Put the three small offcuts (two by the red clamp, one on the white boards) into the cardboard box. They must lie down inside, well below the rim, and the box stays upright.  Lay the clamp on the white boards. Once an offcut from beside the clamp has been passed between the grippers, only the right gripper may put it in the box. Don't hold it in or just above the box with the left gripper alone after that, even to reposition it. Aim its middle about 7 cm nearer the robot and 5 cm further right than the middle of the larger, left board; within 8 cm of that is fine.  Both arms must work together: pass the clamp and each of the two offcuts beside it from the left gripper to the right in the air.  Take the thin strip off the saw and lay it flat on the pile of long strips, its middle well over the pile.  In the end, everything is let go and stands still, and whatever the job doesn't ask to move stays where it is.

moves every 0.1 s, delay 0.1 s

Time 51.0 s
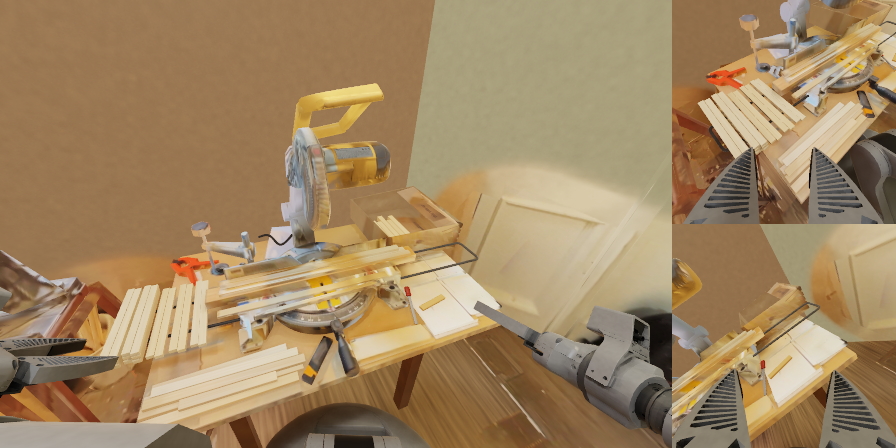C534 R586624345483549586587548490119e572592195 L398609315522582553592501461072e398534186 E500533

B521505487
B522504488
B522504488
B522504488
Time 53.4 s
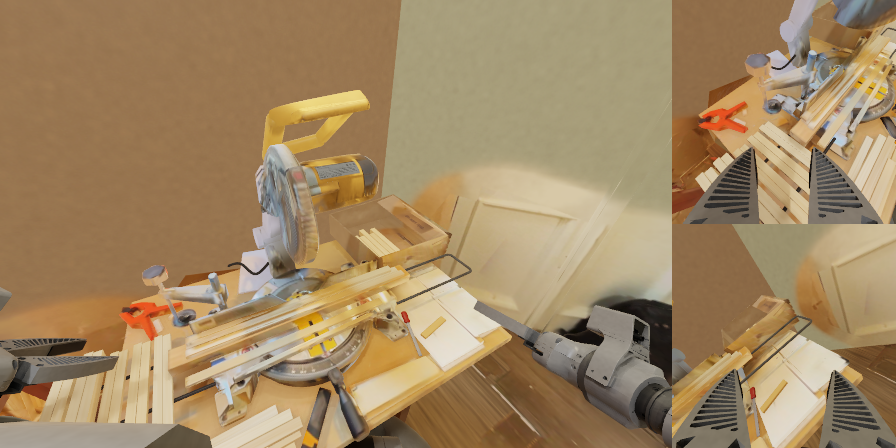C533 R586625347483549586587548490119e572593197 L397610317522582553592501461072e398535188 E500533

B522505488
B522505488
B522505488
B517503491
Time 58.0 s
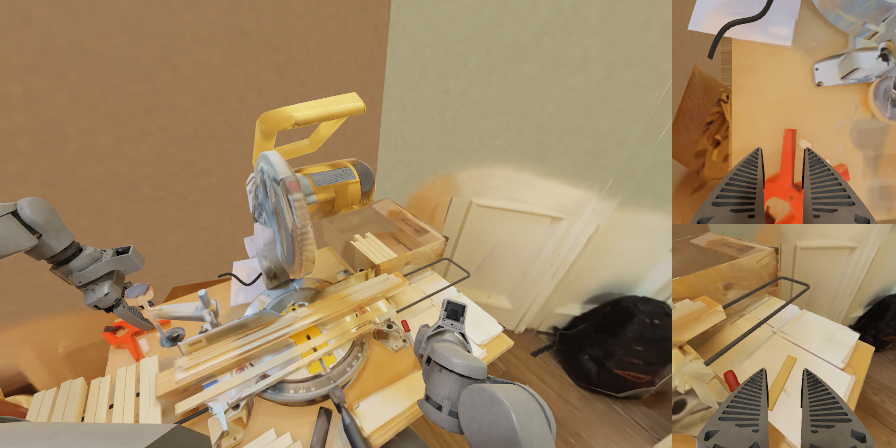C533 R564647353533569565590497457047e540595213 L380647365521597509540499408053e384538278 E500533

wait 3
R498501501 L500502500
R497502501 L499504499
R496502502501500500500 L500505499500499499500
R498502502 L501506499
R499504501 L501507499
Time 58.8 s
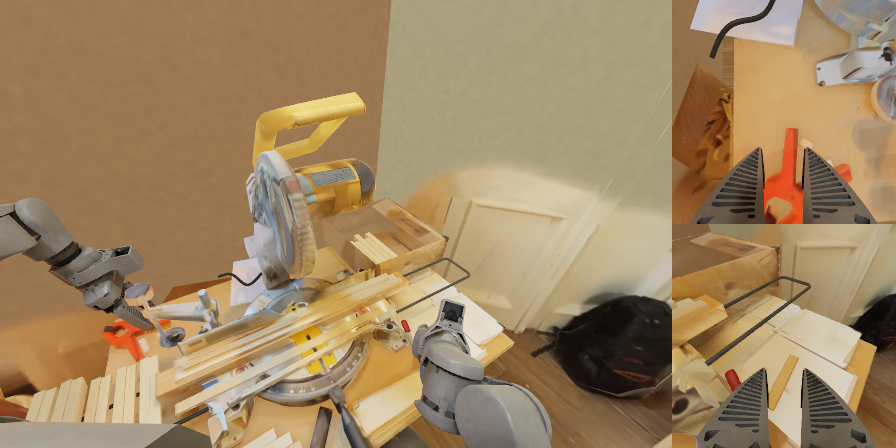C533 R563648353533569565590498456047e540595213 L380647365521597509541500409053e384538279 E500533

R499504501 L502507499
R500504501 L501506499
R500505501 L500505499e501496504
R501505501 L500504499e500495504
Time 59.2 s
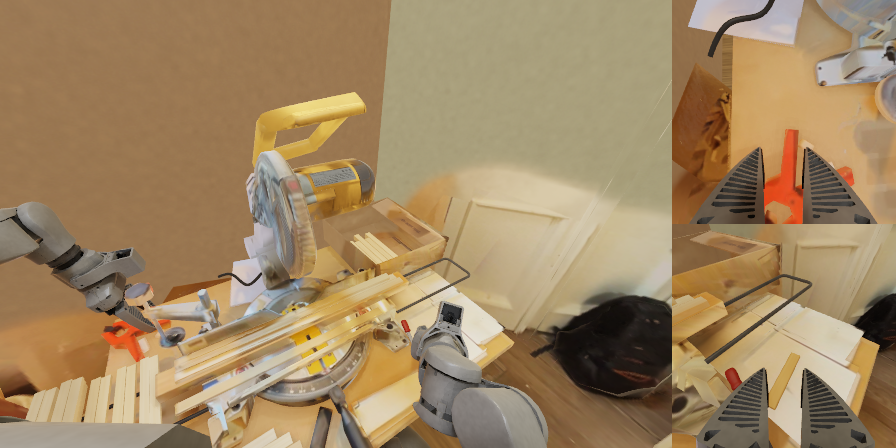C533 R562649353533569565590498457047e541595213 L380649365522597509541500409053e384539279 E500533

R502504501 L498496504
R502503501 L499497502
R501502501
R501502501
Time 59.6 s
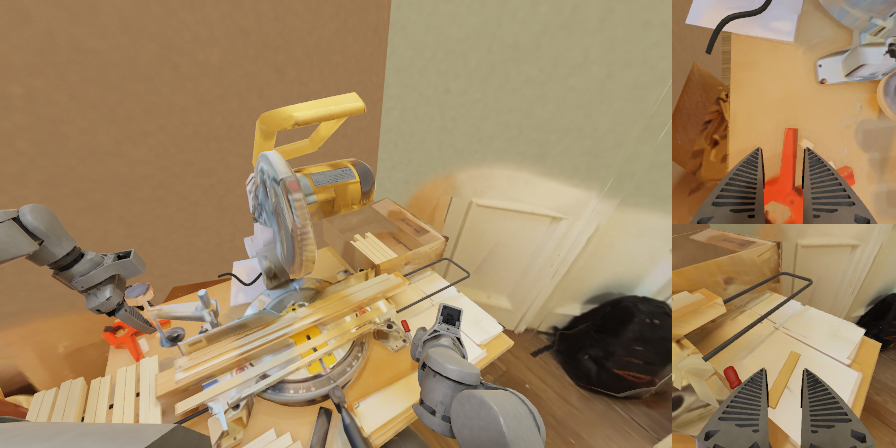C533 R563650354533569565590498457047e541595213 L380650365522597509541499409053e384538280 E500533

R501502501e496498499
R501502501e496498499
R500503500
R501503500
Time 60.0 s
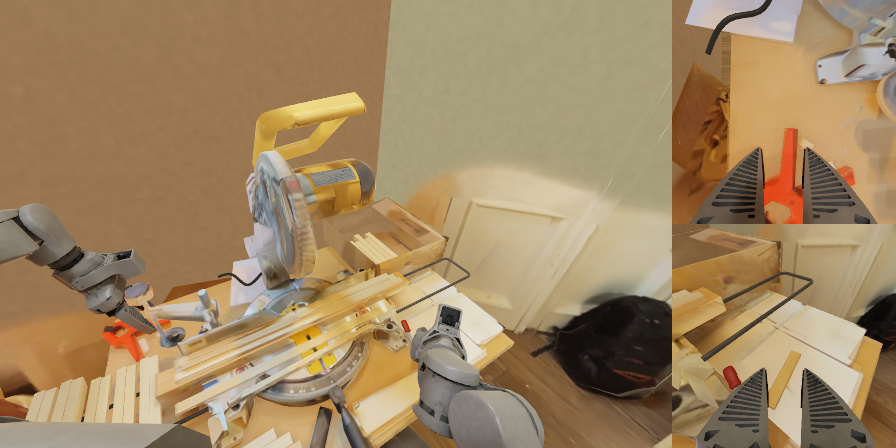C533 R563651354533568565590498457047e540594213 L380650365522597509541499409053e384538280 E500533

R501503500
R501503500 Le500495503
R500500500
L500500500500500500500
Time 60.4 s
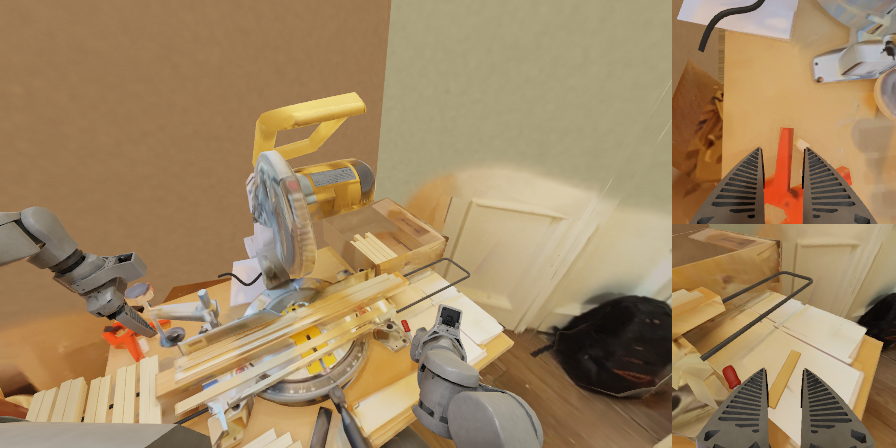C533 R563651354533568565590498457047e540594212 L380651364522597508541498409053e384537280 E500533

L502504496
L502506494
R500500500500500500460 L502504497499500500460
R500500500500500500460 L502504497499500500460
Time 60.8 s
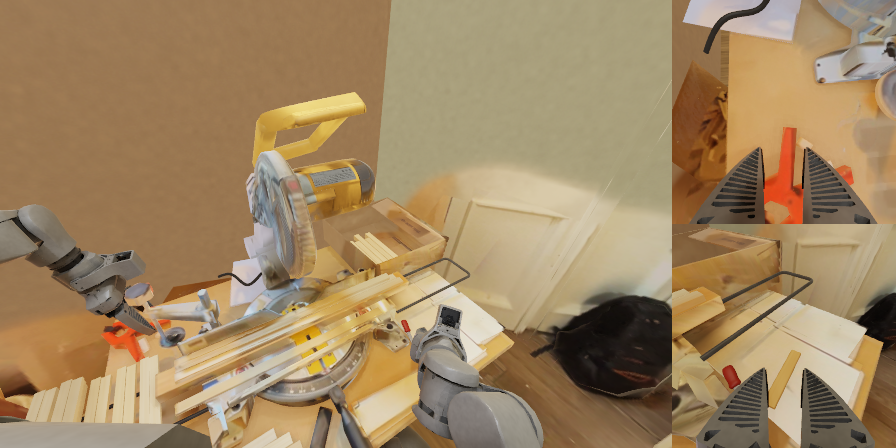C533 R563651354533568565590498457037e540594212 L380650364522597509541499409043e384537280 E500533

R499501500500500500474 L501504497499500500467
R499501500500500500484 L501503497499500500470
R499501500500500500484 L501503497499500500470
R500501500500500500484 L501504497499500500470
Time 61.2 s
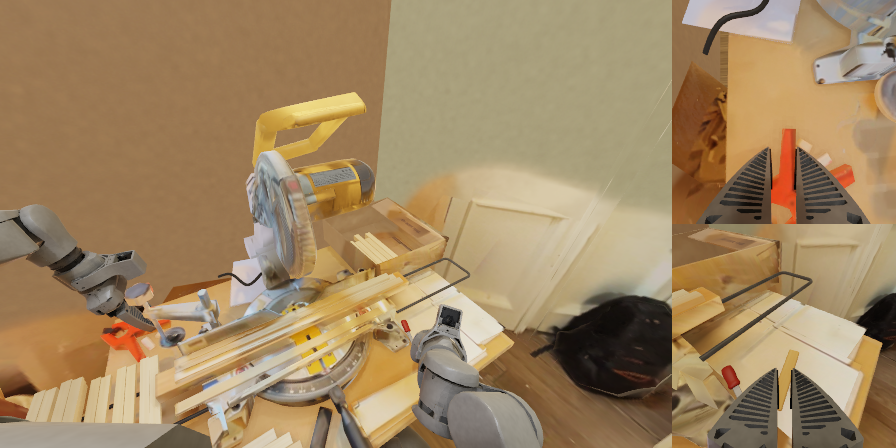C533 R563651354533568565590498456016e540594212 L380650364522597509540499409031e384537280 E500533

R500500500 L501504497
L501503497
L501503497
L501503497
L501504497
L500504497
L500503497
L501503497
R501493502500497500490 L500491496
R502485503500494500490 L499479496
R505471515503490501490 L494469492501495501490
R506461525505488503490 L490463490504491502490
R509456539509489504490 L486478485502492504490
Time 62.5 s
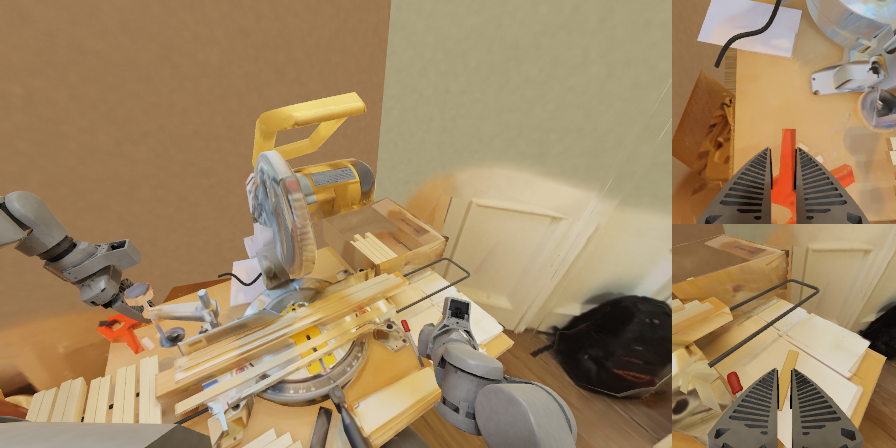C533 R564645357525568569594499466016e545597215 L381639366522597513544502410031e383531275 E500533

R508456550511490506490 L490504476497495503490
R508456555512491506490 L496514475496496502490
R507455556513491506490 L495507481498495502490
R499459558512493503490 L494510478497495502490
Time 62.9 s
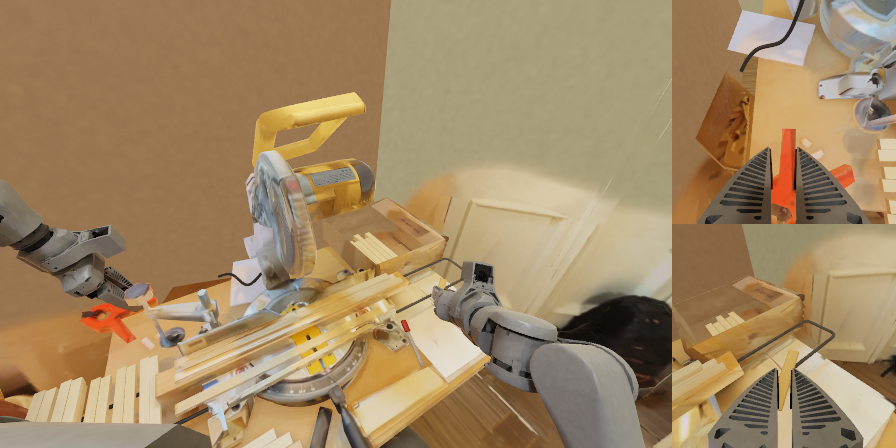C533 R568629375510558581597511480016e554602228 L378630365518596520550508414031e381526266 E500533

R492461560511494500490 L494512476497495502490
R478466560510496496490 L493505477499493502490
R471471558508499493490 L492505473499491502490e494524465
R465479555505500491490 L494497466501487502490
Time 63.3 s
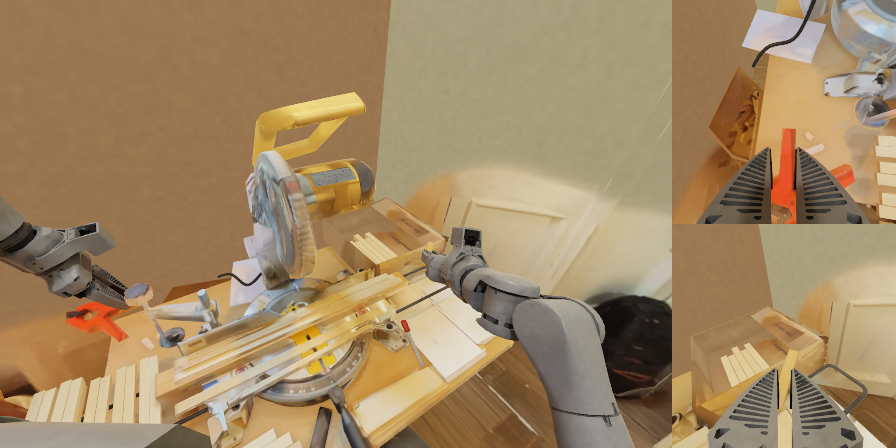C533 R562617397504548588599510489016e559604244 L374626361512596524557513419031e380528256 E500533

R463484554504500489490 L496483468505484502490
R465494553500494490490 L508485457505485500490
R469502552495489492490 L520486451505487499490e508514435
R482511544491484494490 L537493449504494496490e513506437
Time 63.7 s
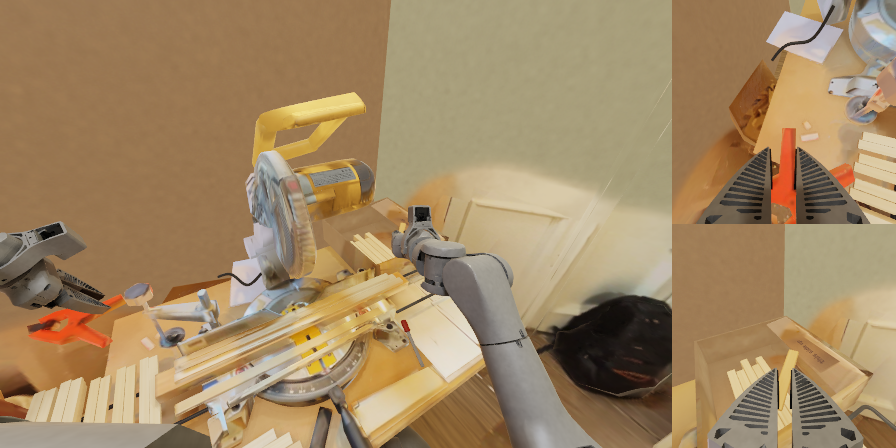C533 R547617417506548588600496496016e558601264 L372615350503593536572523434031e379538234 E500533

R489517536489481497490 L550503445502500493490
R502519530489481497490 L556505446501503492490
R504519528489481498490 L559502449501504491490e526501444
R507519527490484498490 L560501451502505490490e530494445
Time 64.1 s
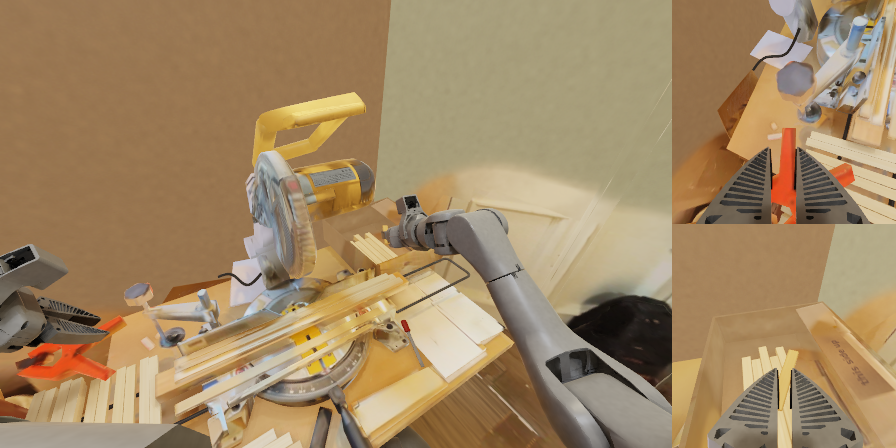C533 R540628429484562576597495525016e570592285 L389611330510591541573521435031e386542210 E500533

R508517528492487498490 L558502451502506492490
R504518525495491499490 L563502459502506492490
R504518524498495500490 L569501467501507490490
R500517517 L574501482500509490490e512484484
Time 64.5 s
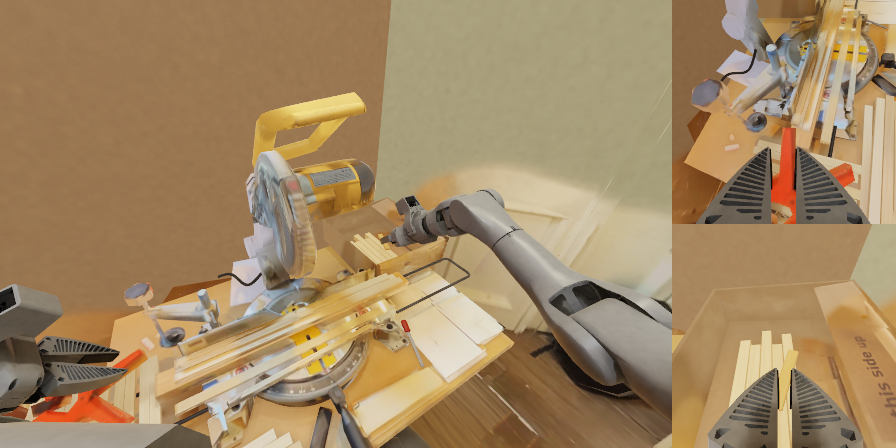C533 R541640436472571564591498542016e577580299 L410610312522588542570516430031e397540191 E500533

R496513512 L578502494500510491490e496481499
R495505507 L576505504499512493490
R496499504 L576505511498512493490
R497497502 L574502518499512493490
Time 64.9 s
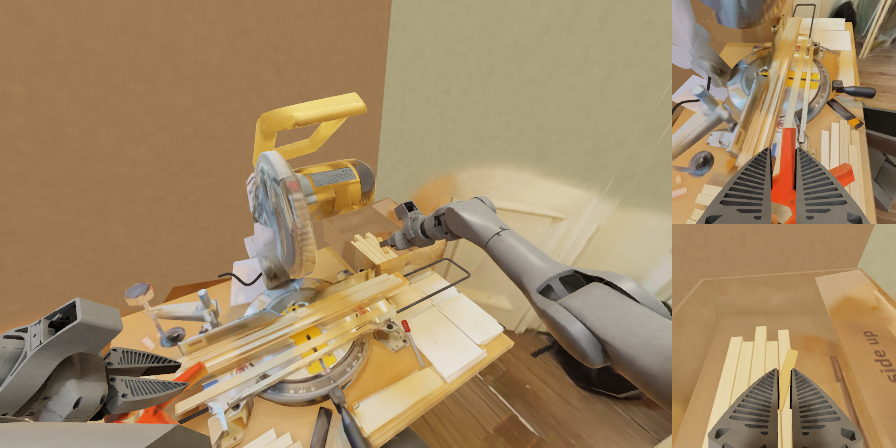C533 R541645439471572564590498543015e574577302 L439611309538585537561507421031e396538192 E500533

R497497502 L573501519500512494490
R497497502 L568500518500511495490e470516562
R497497502 L563499517500511495490e474512566
R498497502 L545500513500508497490
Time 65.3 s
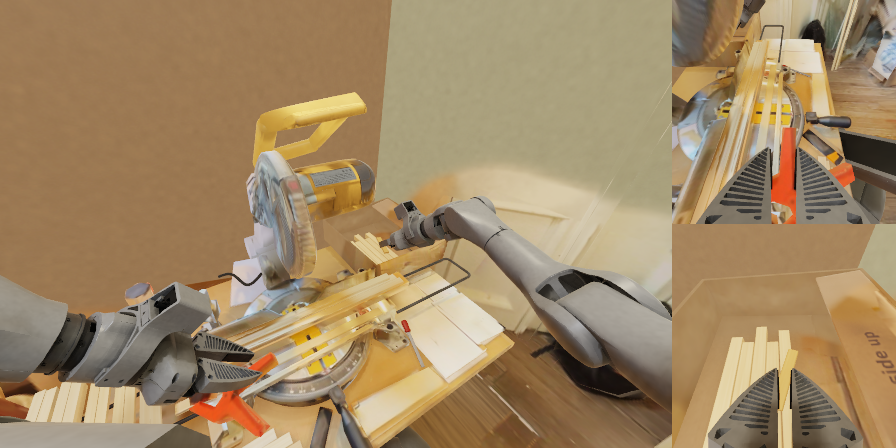C533 R541645440471571564590498543015e574577302 L467612314550582529549500413031e385545213 E500533

R499498501 L529499511501506498490
L515499506501503499490
L507500502e497496509
L505501499e498495505
